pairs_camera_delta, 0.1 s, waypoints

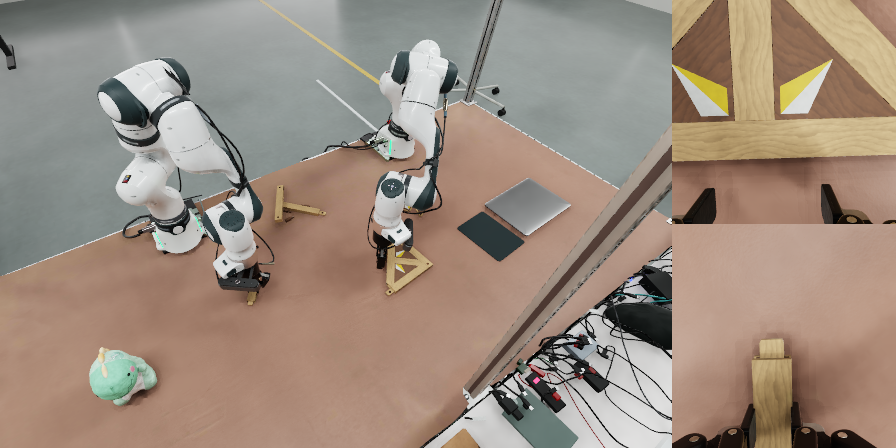R -283 222 1258, 0 67 75, -100 -6 5, 27. L 160 128 1338, -1 67 74, -13 73 -67, 75. Camera 1104, 1 -67 -75

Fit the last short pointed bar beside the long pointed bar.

R: position x=-2 y=-3 z=-1 rotation rx=+0.1 ry=-0.3 rz=+0.1 grip=-27 | L: position x=+10 y=-63 z=-37 rotation rx=+0.7 ry=+0.2 rz=-0.1 grip=+1
